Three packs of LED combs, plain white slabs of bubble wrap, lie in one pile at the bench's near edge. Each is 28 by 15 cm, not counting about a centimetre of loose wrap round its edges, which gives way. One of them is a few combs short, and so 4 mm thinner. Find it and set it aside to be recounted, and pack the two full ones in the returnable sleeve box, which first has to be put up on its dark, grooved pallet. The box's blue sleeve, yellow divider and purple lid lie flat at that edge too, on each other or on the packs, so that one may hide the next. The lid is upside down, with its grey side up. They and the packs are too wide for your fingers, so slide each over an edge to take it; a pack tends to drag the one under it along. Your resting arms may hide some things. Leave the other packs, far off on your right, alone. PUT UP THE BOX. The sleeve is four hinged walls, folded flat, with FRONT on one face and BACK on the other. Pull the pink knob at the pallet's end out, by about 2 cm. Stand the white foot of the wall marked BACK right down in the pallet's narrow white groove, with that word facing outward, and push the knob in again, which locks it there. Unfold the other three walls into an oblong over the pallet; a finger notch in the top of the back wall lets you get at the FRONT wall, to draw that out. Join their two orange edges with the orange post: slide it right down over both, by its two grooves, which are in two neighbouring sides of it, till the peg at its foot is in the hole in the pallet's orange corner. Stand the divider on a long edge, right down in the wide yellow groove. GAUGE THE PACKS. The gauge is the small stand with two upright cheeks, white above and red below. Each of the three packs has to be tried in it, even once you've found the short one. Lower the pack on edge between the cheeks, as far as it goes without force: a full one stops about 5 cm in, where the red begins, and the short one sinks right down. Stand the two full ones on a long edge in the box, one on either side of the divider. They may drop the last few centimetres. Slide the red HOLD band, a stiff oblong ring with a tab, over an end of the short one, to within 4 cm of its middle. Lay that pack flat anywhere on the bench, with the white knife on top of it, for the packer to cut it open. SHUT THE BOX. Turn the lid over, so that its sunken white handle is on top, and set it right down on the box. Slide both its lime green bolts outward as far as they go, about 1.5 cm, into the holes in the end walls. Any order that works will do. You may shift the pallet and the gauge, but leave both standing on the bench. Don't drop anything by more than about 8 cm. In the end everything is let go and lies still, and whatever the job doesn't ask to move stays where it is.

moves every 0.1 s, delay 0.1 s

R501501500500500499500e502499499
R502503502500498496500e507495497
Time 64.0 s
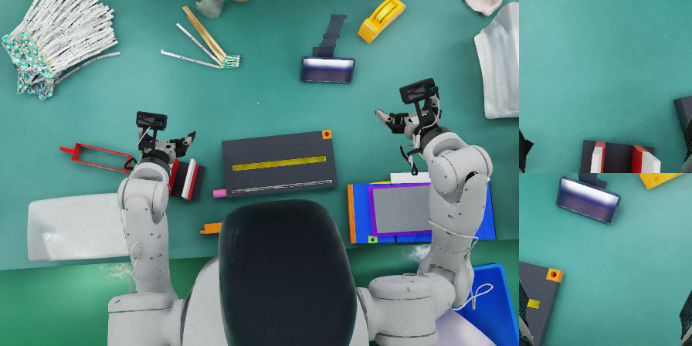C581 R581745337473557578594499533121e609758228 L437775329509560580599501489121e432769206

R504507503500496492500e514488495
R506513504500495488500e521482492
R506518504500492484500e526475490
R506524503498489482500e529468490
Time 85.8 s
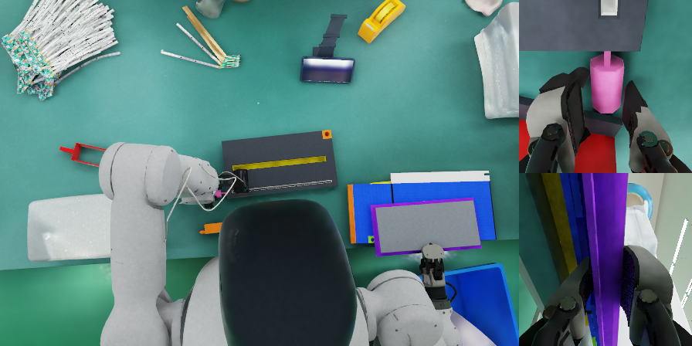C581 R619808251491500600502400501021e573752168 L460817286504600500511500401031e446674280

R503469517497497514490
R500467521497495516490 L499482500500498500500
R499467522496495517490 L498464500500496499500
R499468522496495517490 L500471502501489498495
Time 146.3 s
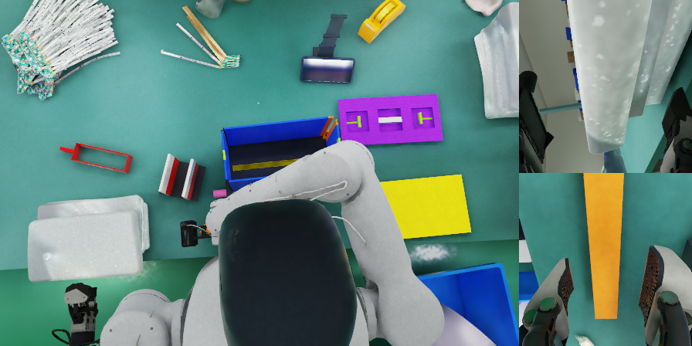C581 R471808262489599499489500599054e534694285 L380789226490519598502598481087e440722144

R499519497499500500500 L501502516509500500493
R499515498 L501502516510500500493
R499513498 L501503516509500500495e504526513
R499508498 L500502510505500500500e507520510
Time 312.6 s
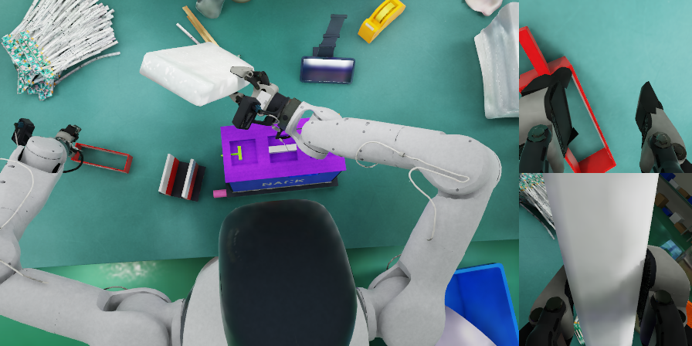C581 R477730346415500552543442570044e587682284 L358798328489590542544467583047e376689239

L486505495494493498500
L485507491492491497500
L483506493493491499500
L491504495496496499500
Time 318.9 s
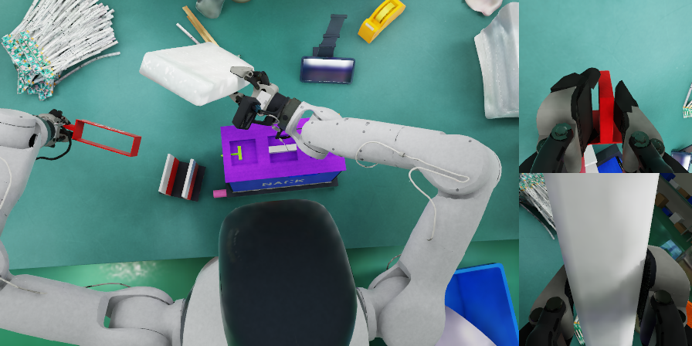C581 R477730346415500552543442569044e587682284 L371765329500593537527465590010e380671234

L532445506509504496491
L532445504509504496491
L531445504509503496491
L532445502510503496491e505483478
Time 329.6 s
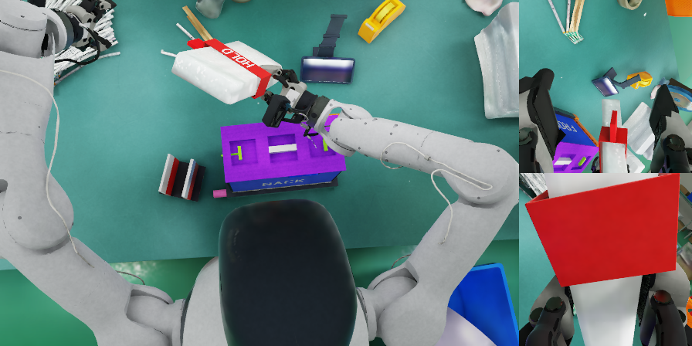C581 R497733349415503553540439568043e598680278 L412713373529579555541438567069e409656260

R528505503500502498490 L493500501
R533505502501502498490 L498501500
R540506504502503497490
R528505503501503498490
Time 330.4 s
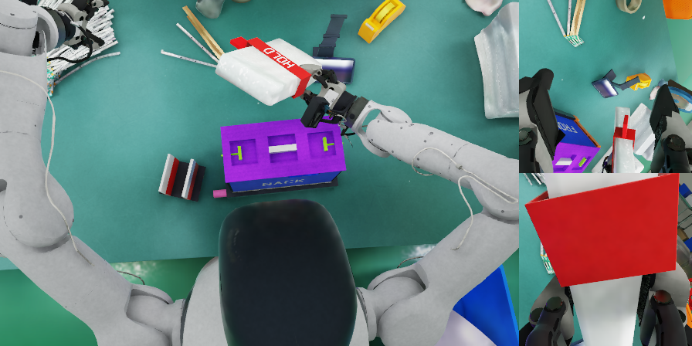C581 R519737350418506557539433563043e609680270 L411713373528578555541438567069e408657260

R528505502501504497490
R533507501503504496490
R539510502503505496490
R528506502502504498490
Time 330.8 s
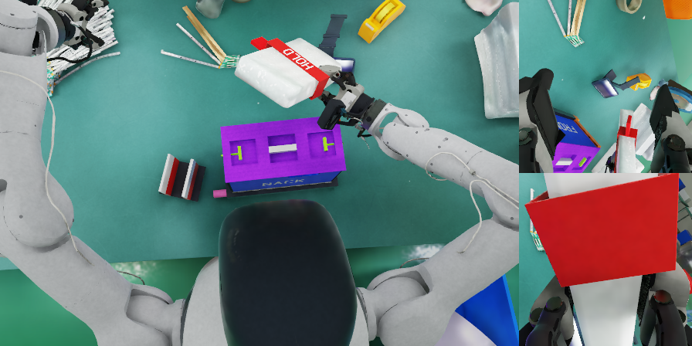C581 R530740351421508560538429560043e613680266 L410713373528579555541438567069e408657260

R528506501502505497490
R533508499503505496490
R539510500503507496490
R528507501503505497490
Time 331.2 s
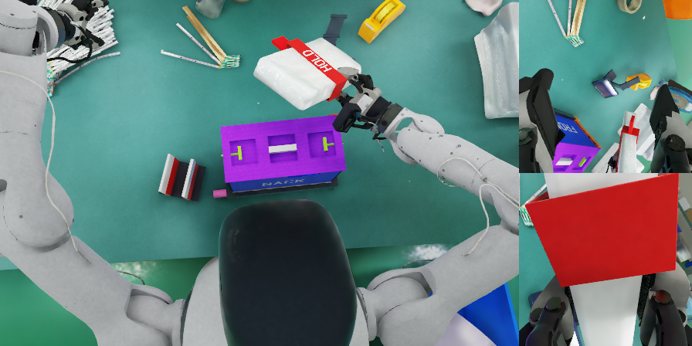C581 R544744351425510566538424554043e617680261 L410713373528579555541438567069e408657260

R527507500503505497490
R532509497503506496490
R539513497504507495490
R527509498503505497490
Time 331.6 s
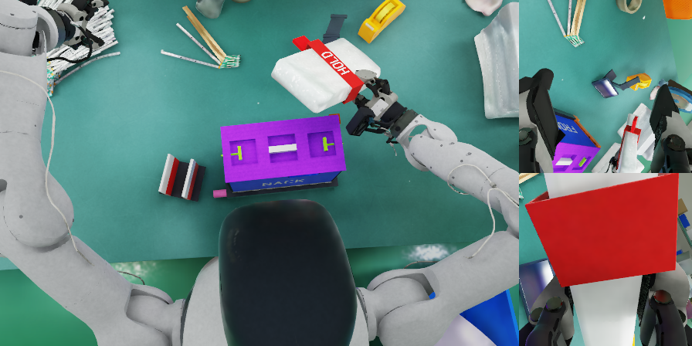C581 R556747351431510571537420547043e620682257 L410713373528579555541438567069e408657260

R527510497502506497490
R531511495504507495490
R537515494504508495490
R525511496502505497490e508508489
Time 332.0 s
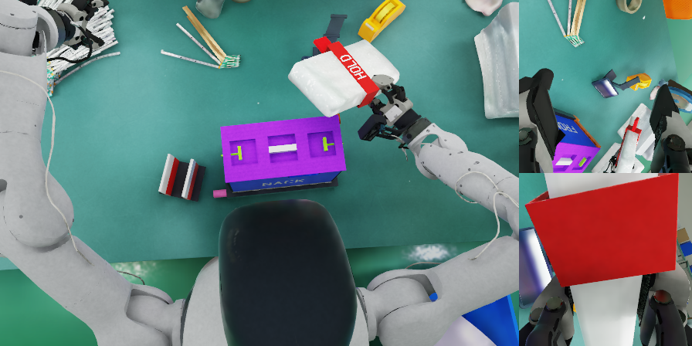C581 R565751350436510576536416540043e623683254 L410713373528579555541438567069e408657260

R526511495502506497490
R530513493504507496490
R536517492504509494490
R525514494502506496490
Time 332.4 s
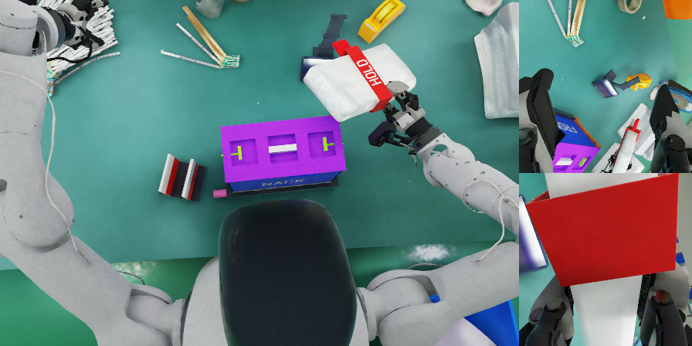C581 R578756348444509583533411531043e626686251 L410713373528579555541438567069e408657260

R524514493501506496490
R528516491502507495490
R534521489502509494490e509515486
R524516492502506496490e509514485
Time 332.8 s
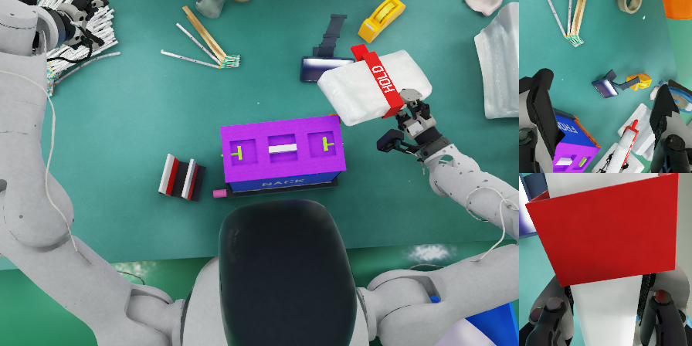C581 R588762345452510587528408526043e627689248 L410713373528579555541438567069e408657260

R525515492501507496490
R528516493501508493490
R533522491500508492490
R523517493500505495490e507515484
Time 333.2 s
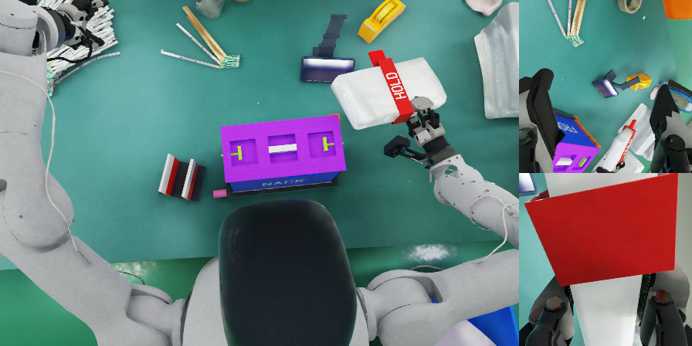C581 R598768343461511591523405521043e630693245 L410713373528579555541438567069e408657260

R524518494498506494490e508515482
R530516496499508494490
R535519497498508492490
R523515497498505494490
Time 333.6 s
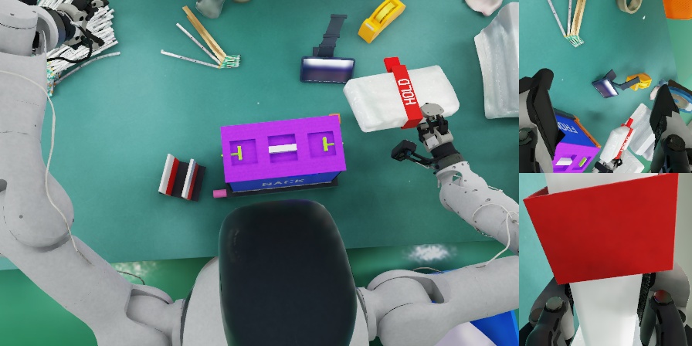C581 R609776341470516594516404522043e631697241 L410713373528579555541438567069e408657260

R521515501497504493490e503510493
R525518506496505490490e502511495
R534520506496508490490
R527524509494506490490
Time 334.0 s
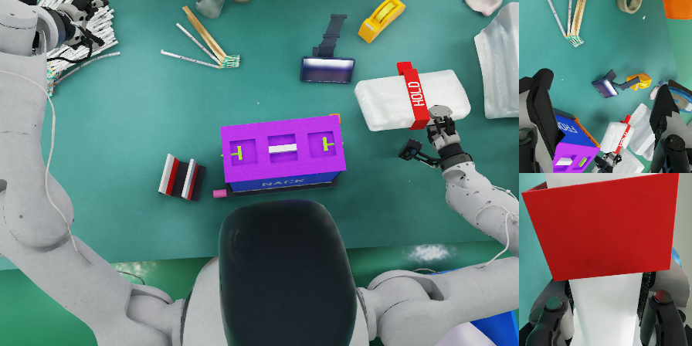C581 R619783343479524595505404526043e631700243 L410713373528579555541438567069e408657260

R521528514492504490490
R515523514493503492490e493506520
R508527508496502495490e493514518
R505533504499502497490
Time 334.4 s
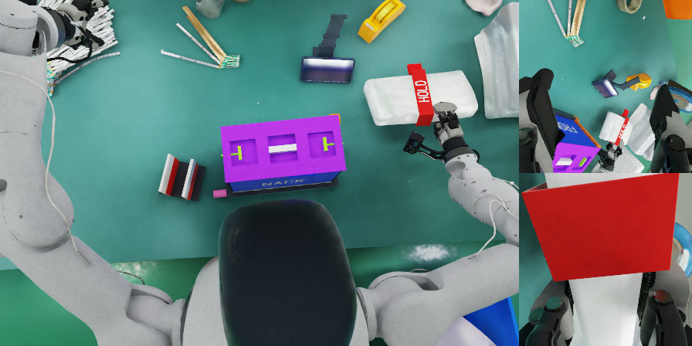C581 R625792348486533593496406533043e628703250 L410713373528579555541438567069e408657260

R502533500
R499527498
R500513498499500500540
R501504497500500500540
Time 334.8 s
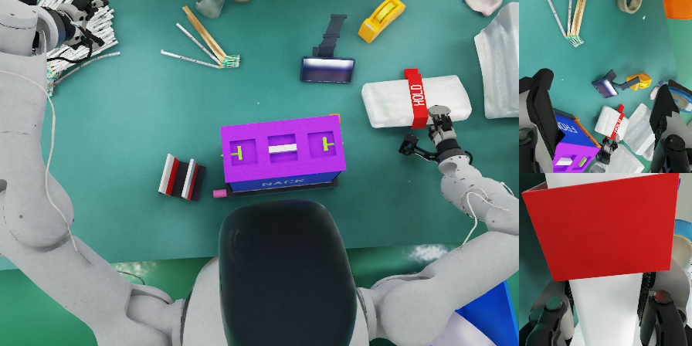C581 R625802348487534593495406534053e625708256 L410713373528579555541438567069e408657260

R502501498500500500540
R503502498499501500533
R504503498499501499520
R504502498500501499509
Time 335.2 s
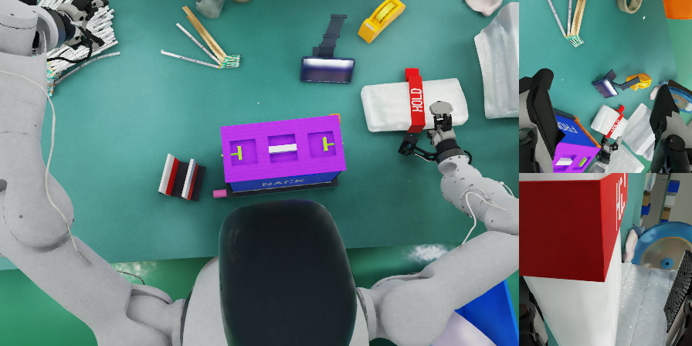C581 R625802349486534593495406534101e625709256 L410713373528579555541438567069e408657260

R503502497
R502502498
R502501489497500500500
R502500480494500500500
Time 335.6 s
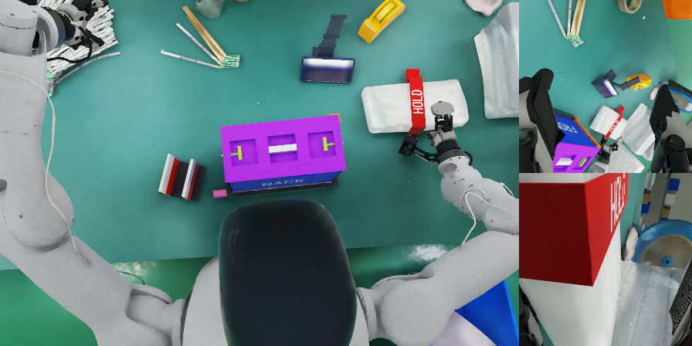C581 R625802347486536592494407535106e625708255 L410713373528579555541438567069e408657260

R504499485496501500500
R503497488498501500500
R501497487497500500500
R502500484496501500500
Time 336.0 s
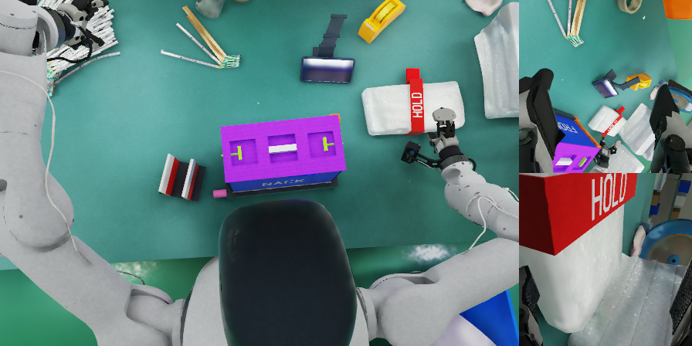C581 R626802340487541590494409541106e628705250 L410713373528579555541438567069e408657260

R502499491
R501500493498500500500
R501501491497500500500
R501501491e506500484
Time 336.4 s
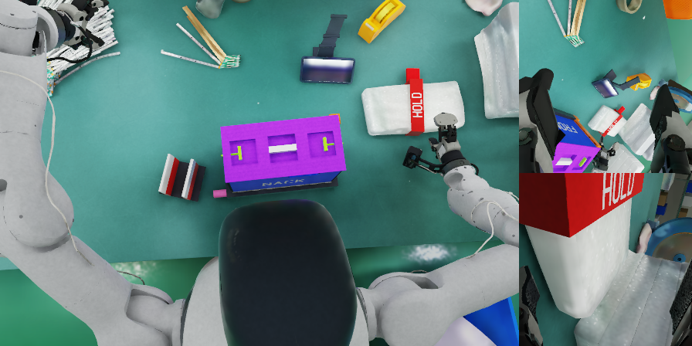C581 R627802337487544589494410544106e630703246 L410713373528579555541438567069e408657260

R501501493498501500500e505502484
R502500493
R500499494499500500500
R501501493498500500500
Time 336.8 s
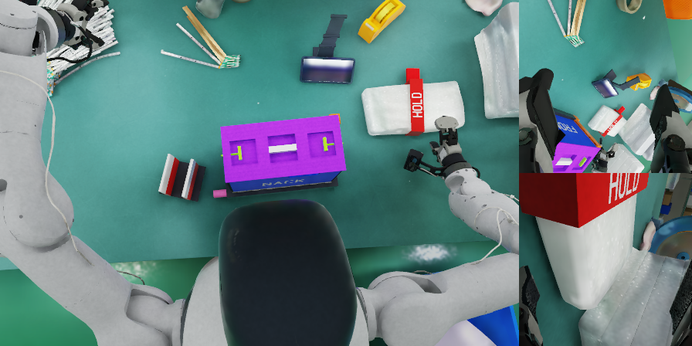C581 R627802335488546588493411545106e631702242 L410713373528579555541438567069e408657260

R501501495
R500501497
R500501498
R500501498
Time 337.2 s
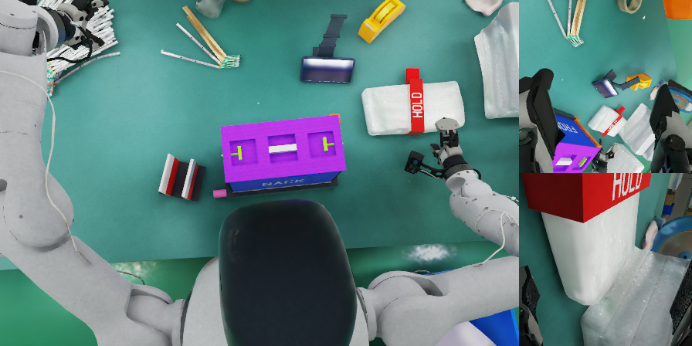C581 R628801334488546588494411546106e632702241 L410713373528579555541438567069e408657260

R500502498
R499502498
R500502499
hold
